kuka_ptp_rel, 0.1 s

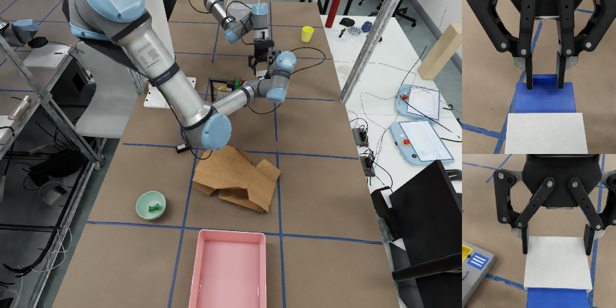R joints 47 -48 73 -40 143 -23, 534 -69 162, -14 57 -81, 97 26 1, 30. L joints -38 -132 -86 -124 -118 -1, 512 18 149, 12 -45 -88, -97 -25 0, 78. Camera 413 -1115 1010, -4 57 -82, 100 6 0

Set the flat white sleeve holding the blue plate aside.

R: PTP_REL {A1 -0.17, A2 0.20, A3 -0.04, A4 -0.11, A5 -0.16, A6 0.07}
R: GRIP(0.0)
L: GRIP(68.2)
